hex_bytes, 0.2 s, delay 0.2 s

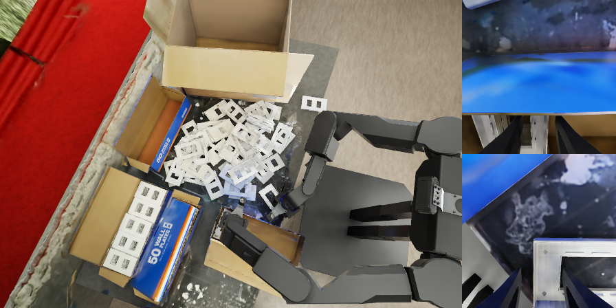R 203 1250 93, -17 98 -13, -58 1 81, 39. L 1 1207 24, 0 100 0, 93 0 -37, 32. Camera 1263, -1 97 26, 100 1 0

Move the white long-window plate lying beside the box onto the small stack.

8247F576B8008008009667F280C76B7F98117F2A54
